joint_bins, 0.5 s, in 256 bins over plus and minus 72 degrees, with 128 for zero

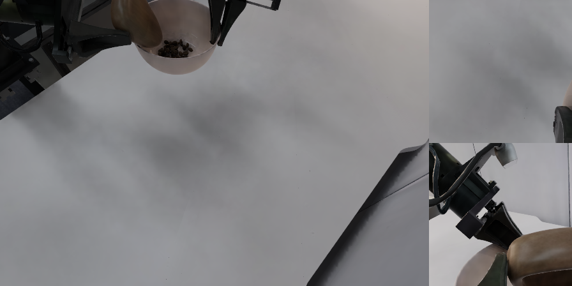R joints 12 76 -10 -31 -61 21, 280 -148 257, 76 64 -11, 62 -77 -18, 76. L joints -34 113 -82 -41 36 40, 365 -44 192, 21 -60 -77, -76 -60 26, 4. Camera 611 -330 545, -30 34 -89, 75 66 0

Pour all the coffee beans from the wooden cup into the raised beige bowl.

129 127 128 129 129 128 91 128 128 128 128 128 128 0
